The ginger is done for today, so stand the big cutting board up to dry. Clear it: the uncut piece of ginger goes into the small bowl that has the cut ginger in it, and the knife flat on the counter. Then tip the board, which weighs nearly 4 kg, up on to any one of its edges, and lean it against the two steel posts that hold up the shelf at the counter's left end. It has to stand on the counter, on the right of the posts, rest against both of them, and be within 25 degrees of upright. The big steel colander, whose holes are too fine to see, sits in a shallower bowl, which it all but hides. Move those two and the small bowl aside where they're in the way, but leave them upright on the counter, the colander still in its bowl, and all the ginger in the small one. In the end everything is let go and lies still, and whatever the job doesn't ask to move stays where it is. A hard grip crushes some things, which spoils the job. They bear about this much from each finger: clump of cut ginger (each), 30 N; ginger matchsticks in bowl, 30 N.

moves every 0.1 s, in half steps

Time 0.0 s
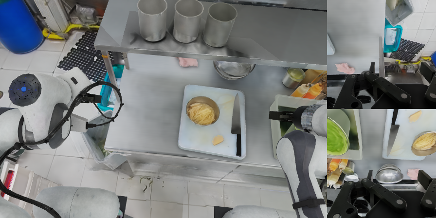C562 R607669336506586551400502509088e578630187 L429671354503588548401498510088e428629203

R498516502496500500470 L516508501500506502460
R496532506494500500470 L532516502500510502460
R493564513488502503470 L564530503502522504460
R491590521482502503487 L593542505502534506477
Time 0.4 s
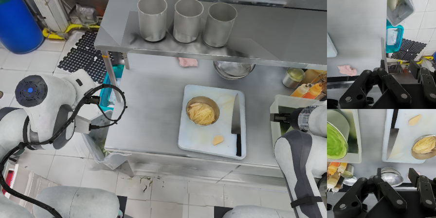C562 R607674335505588547400501508058e578628188 L433674354504588547401496515050e426629204

R488622531476504504500 L627558507505546508493
R487644539472506504500 L651570507505554508500
R483660545468508504500 L667578506505560508500
R481668547466508504500 L673582506503562510500
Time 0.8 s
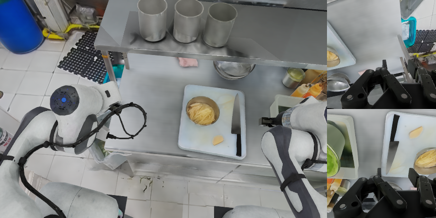C562 R605695338504594535400501509058e580618200 L455684354511587548409490540046e418626208

R479670550466508504500 L675584508503562510500
R480670552464508505500 L673584510501562510500
R480672552464508507500 L673584512501562510500
R480670554464508507500 L673586512501562512500
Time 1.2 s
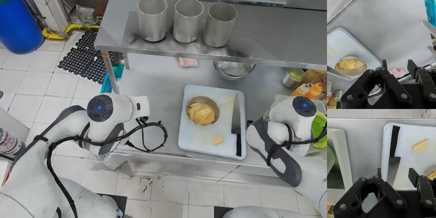C562 R603721342503598517401501511058e583605226 L480696354521587545426484565046e414615224

R480664554466508506500 L673586514501562512500
R480660554466508506500 L676584516499562512500
R483646547476508506500 L678580519499562512500
R487632541486506503500 L680580523501560512500
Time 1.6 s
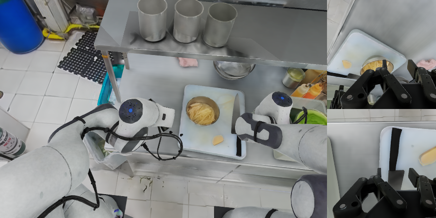C562 R601744346501600502401500513058e586602257 L505708354528588538451479585046e422605247

R490606531494506502500 L680582525501560512500
R491580521 L680584527501560512500
R493554517 L672582528501558512500
R493538515 L666580528503556512500
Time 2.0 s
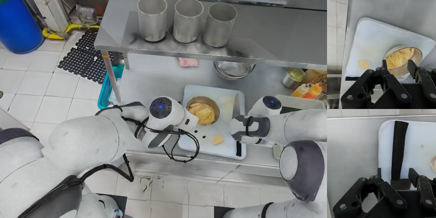C562 R601757348501600498401501515058e587606273 L530721354533590529481477595046e440602269

R493520515 L640570528505548510500
R493508513 L616562528505542508500
R493502513 L584554526504528506500
R493500513 L564548524504516502500
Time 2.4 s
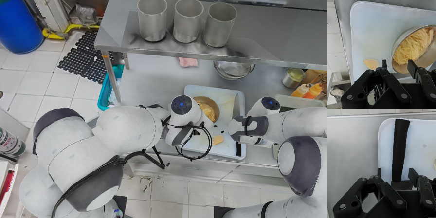C562 R601759348501600498401501515058e587606275 L546732357534591523501475597046e457607281

R493500511 L548546521504508500500
R493500511 L539548519
R493500509 L531546518
R496502506 L527542520
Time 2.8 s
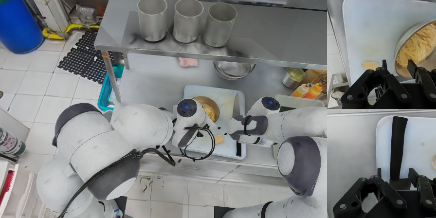C562 R600759349500600500401500515058e587606275 L551740358534591523503475597046e464610286

R498502504 L519526519
L513512515
L511500511
L509492507
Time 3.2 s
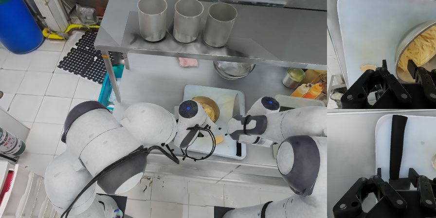C562 R600759350500600500401500515058e587607276 L552743360534591523503474597046e467613288

L507490508
L506492506
L504492506
L502496504
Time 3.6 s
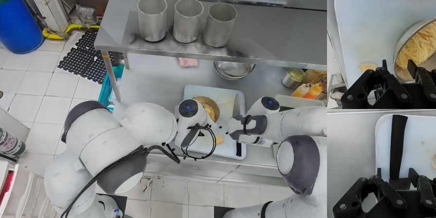C562 R600759350500600500401500515058e587607276 L553742360535591523504474596046e467613288

hold
hold
hold
hold
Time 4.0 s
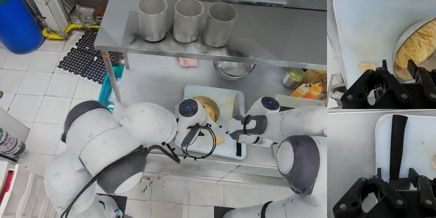C562 R600759350500600500401500515058e587607276 L553742360535591523504474596046e467613289

R500498498500500500460 L500504498500500500460
R500498498500500500460 L500510496500498500460
R500498498500500500460 L500512496500500500460
R500498498500500500460 L498512496498500500473
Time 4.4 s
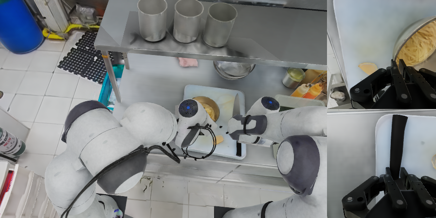C562 R600759350500600500401500515023e587607276 L553742360535591523504474596007e467613289

R500498498500500500475 L498512496498500500489
R500498500500500500479 L498510500
R500484498500500500479 L496496500502498502500
R500470498500500500479 L496480500
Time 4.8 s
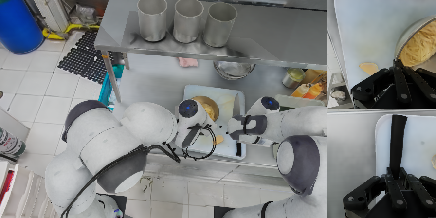C562 R600759350500600500401500515021e587607276 L553743360535591523504474597002e467613289

R510446495500500498490 L483470513504492502500
R522424492 L472460526504486502498
R549426488497502490490 L449462548504476500498
R577438485497502482490 L432468563502466500498
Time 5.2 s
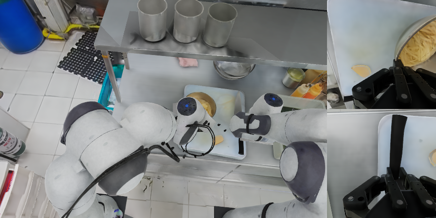C562 R602754350501600500401501514021e588605272 L549740366533590527497472596002e467612288

R599460479496504476490 L413478576502460500498
R605478479496506476490 L401484581502454502498
R599494479496508476490 L398490583500452500498
R591506484496508478490 L400494583500450500498
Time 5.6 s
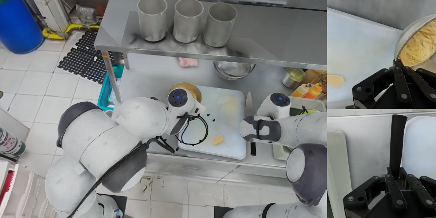C562 R616751348511599498402511514021e590605269 L535739381526590535475471592002e466612288

R567526489497508484490 L408502587500452500498
R548546497497506488490 L414508592502452502498
R534558504499504492490 L443520602502458502498
R527566506500504494490 L472528614502462502498
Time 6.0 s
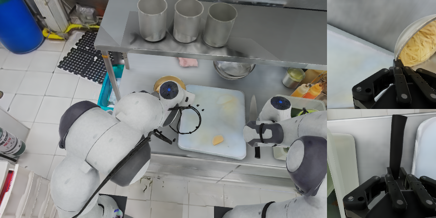C562 R621757346515599497402515515021e591606273 L521740394518590541455471584002e468615291

R523558506500504494490 L499536622500468502498
R523548506500504494490 L513540629500468502498
R521536507500504494490 L531534626500476502498
R519528507502504496490 L545526621500482500498
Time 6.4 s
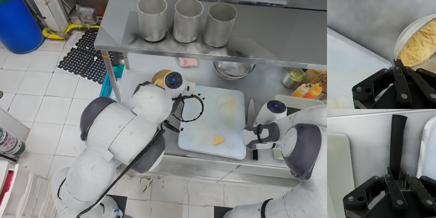C562 R621764346515599496402515516021e593609281 L521745411511590542445470578002e476623299

R519516507502504496490 L556518614500488500498
R516508505502504496490 L558510612500490500498
R516500505502504494490 L556504608500490500498
R516498505502504496490 L554502606502490498498
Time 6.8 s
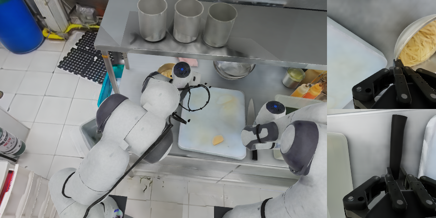C562 R622766347515599496402515516021e593610283 L529748426510590542443470577002e481633308

R516498503502502496490 L547504591502490498498
R514498503 L540506577502492500498
R514498501 L528512554500492500498
R510500501 L521516537498494498498
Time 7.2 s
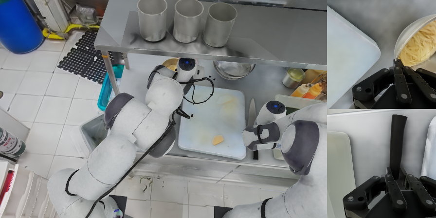C562 R623766347516599496403517516021e593610283 L534750435510590543442470576002e484641313

R504500500 L512518523496494496498
L505518516496494496498
L501510510496494498498
L498512506
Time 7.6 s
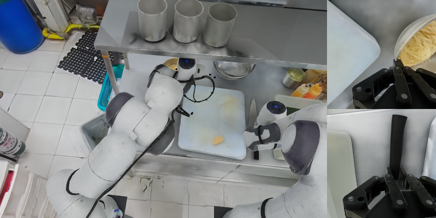C562 R624766347517599497403517517021e594610283 L535751437512590542440472575002e483644316

L498512502
L498512502
L498512502
L498512502
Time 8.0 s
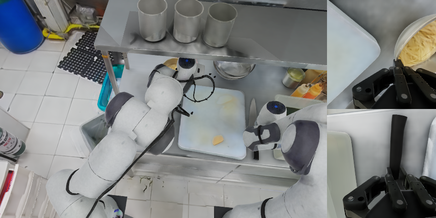C562 R624766347517599497403517517021e594610283 L535751437512590542440473575002e483644316

L498512502
L498512502
L498512500
L496512500
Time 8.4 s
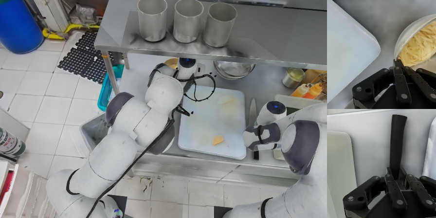C562 R624766347517599497403517517021e594610283 L536751438511590541439474575002e483644316

L494512498
L494512498
L492510499
L492510497
R498500500500500500521 L492510497500500504540
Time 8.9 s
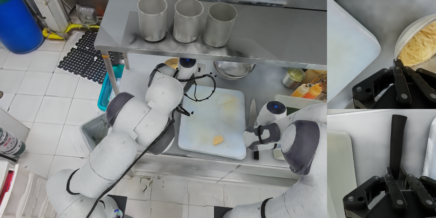C562 R624766347517599497403517517021e594610283 L536751438511590541439474575003e483645316

R498500500500500500521 L492510497500500504540
R498500500500500500521 L492510499500500504540
R500500500500500500514 L496496502502500502540
L502482504504500500538
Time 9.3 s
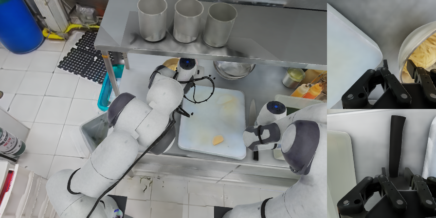C562 R624766347517599497403517517042e594610283 L534756437510591540439474575049e484646317

L504474504504502500525
L504478502504502500512
L500484496
L498490494
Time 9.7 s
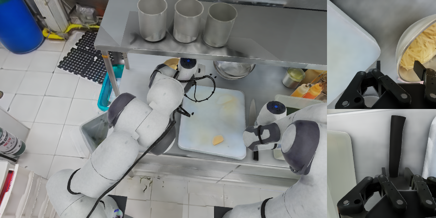C562 R624766347517599497403517517042e594610283 L536753438510590542440472575068e484646317

L495496492
L493500492
L493502492
L493502492
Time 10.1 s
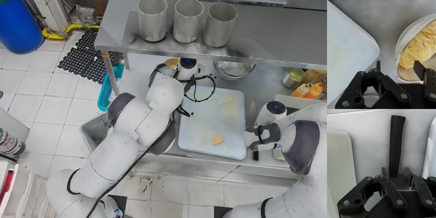C562 R624766347517599497403517517042e594610283 L535752438510590542440472575068e484645316

L496502494
R496484500 L500482494504500498500
R494466500 L501464492512500497500
R486430501 L506452472514502497500
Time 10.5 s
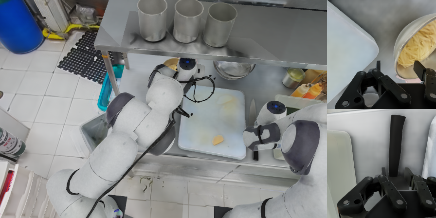C562 R624765347517599497403517517042e593610282 L535750438511589545440470574068e484643315

R482396501 L508446449514506499500
R481394513498472504500 L523460400504514502500
R480406523499444508500 L532478361496520502500
R484440531497418514500 L540490333490526503500
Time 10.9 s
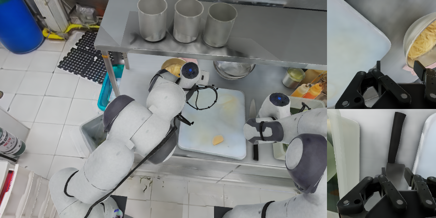C562 R622753352517599500401517500042e591606274 L540745425514587547445467577068e484635307

R488470535495404516500 L543496320488528503500
R493490539493396517500 L549498318484528503500
R495498546493394515500 L552498322482526503500
R500506554493392515500 L560498329478518502500
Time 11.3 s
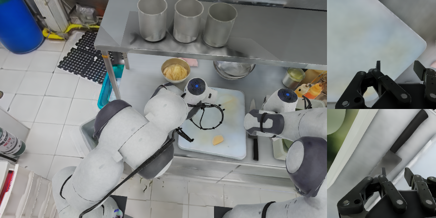C562 R621749357509599505414510450042e591606273 L549746396519591538456473586068e481625296

R500512556493392517500 L564498333474508504500
R502514558493392517500 L571500339470500504500
R502516560493392517500 L577500342468498504500
R500518560493402517500 L581502346468496504500
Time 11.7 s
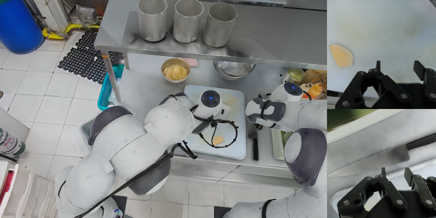C562 R621750364501600504454504411042e593608279 L560747369517596524458485590068e480621288

R496520562493410517500 L583502348466496504500
R491532573495440514500 L573518373468494506500
R488544581497466512500 L569532399470494508500
R487546573499484510500 L550548446479494510500
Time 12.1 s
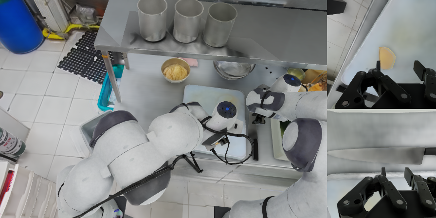C562 R621754374497600502482501402042e596613287 L568750347513599510458496591068e482620285

R488544561499492510500 L539560485485496509500
R491530541499494508500 L533564510490496507500
R494514525499496508500 L533560516492496503500
R493502515501496508500 L533542516494496498500
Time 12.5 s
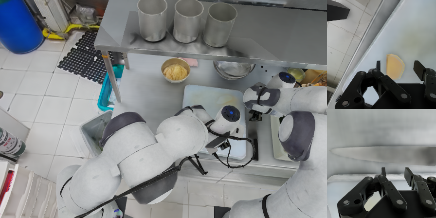C562 R621759379496600501483500401042e598617294 L568758345508599507457497590068e486624286

R493496509501496508500 L533524516494496496500
R492496505501496508500 L535510516494498496500
R492496503501496508500 L533504514496498494500
R494498502498496506500 L533504514496498494500
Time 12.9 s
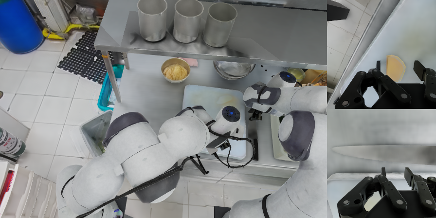C562 R620758380494600501484500401042e598617294 L569759345507600506457497590068e487625286

R496498502 L531506512496498496500
L527506512
L523504510
L515502507
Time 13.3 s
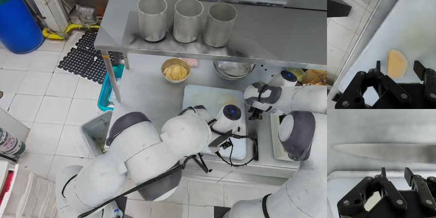C562 R620758380493600501485500401042e598617294 L572760347509599505455499589068e488627287

R500504498 L508498503
L502496500
L498494498
L496496498
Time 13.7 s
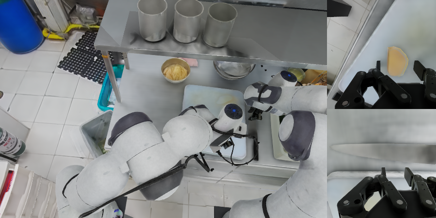C562 R620758380493600500485499401042e598617294 L573760347509599505456499590068e489628288

L494496496
L494496496
L494496496
L494496498
L494496498
L494496496
R502500502502502500540 L494494496498500500460
R502500502502502500540 L494492496498500500460
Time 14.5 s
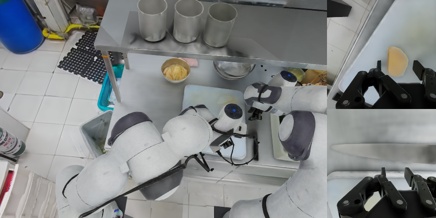C562 R620758380493600500485499401049e598617294 L573760347509600505456500590057e489628288

R502500502502502500540 L494492496500500500460
R502500502502500500528 L496494498500500498460
R500500502502500500515 L498496496500500500460
L498498498500500500460
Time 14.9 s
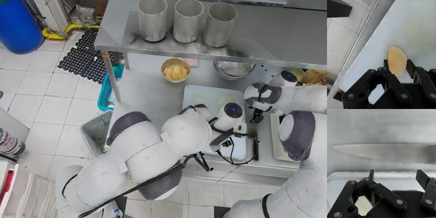C562 R620758380493600501485500401083e598617294 L572759347509600504456500590041e488627288

L500484498500500500460
L498470498
L488452523504498498490
L473438548510494495490
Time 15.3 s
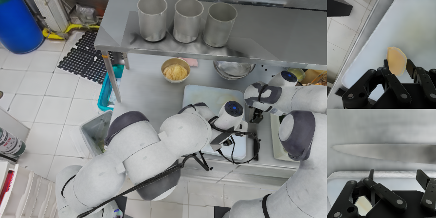C562 R620758380493600501485500401083e598617294 L573755348510599505456500590041e487626288

L449446594518490493490
L431458627523486490490
L421472652529486490490
L417482660533484490490
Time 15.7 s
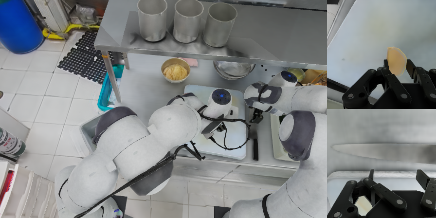C562 R620758380493600501485500401083e598617294 L563748367515598515448495585041e482622290

L421486660533486490490
L425484656533486488490
L429484657533486488490
L431486659533486488490
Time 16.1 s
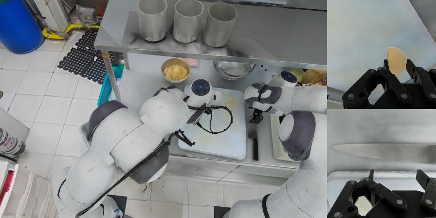C562 R620758380493600501485500401083e598617294 L550745390520593531439487578041e478622295

L433490663533486490490
L437494665535486489490
L440496669528490494490
L446498672518496497490
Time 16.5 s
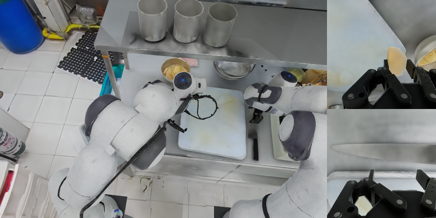C562 R620758380493600501485500401083e598617294 L536742413521587545432480571041e476625303

L450498676512500499490
L453496682508502499490
L458506667
L467514653
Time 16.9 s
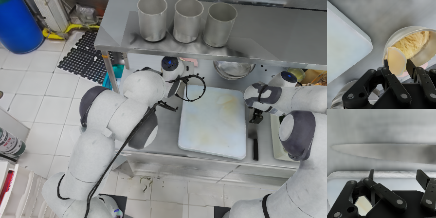C562 R620758380493600501485500401083e598617294 L524739436521585548431478569041e470631315

L483536624
L493556603
L503564576
L510564559
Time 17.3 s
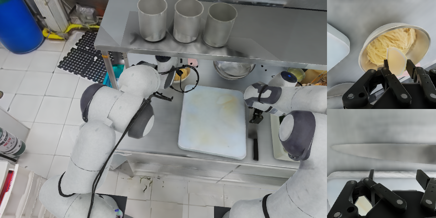C562 R620758380493600501485500401083e598617294 L519744448521585547432478570041e467638324

L515546543
L516528531
L518514525
L515508519
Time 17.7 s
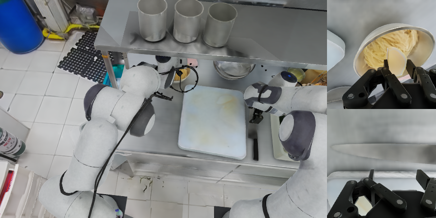C562 R620758380493600501485500401083e598617294 L520748451522585548432478570041e467643326

L513510517
L511512515
L509514513
L507512512
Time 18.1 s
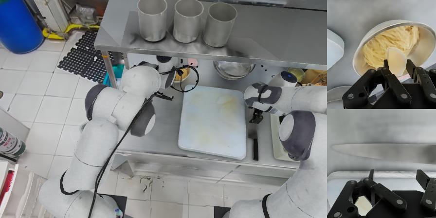C562 R620758380493600501485500401083e598617294 L521748452522585548432478570041e468644327

L503508508
L500502504
hold
L500496498
